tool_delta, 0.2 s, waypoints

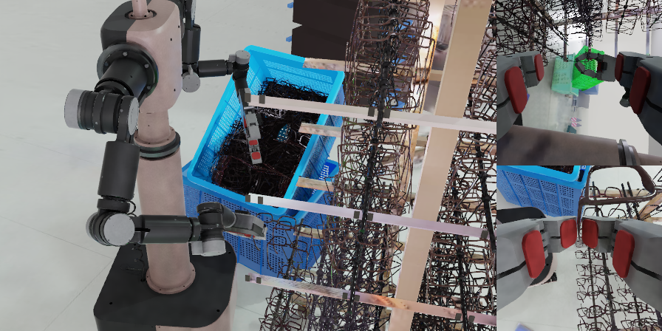R 18 1156 1312, 28 74 61, 94 -7 -34, 9. L 28 1060 1652, 15 22 -96, -9 -97 -24, 106. Camera 1821, 0 56 83, 100 0 0

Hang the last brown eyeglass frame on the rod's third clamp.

R489507497498498502499 L500500500500500500499
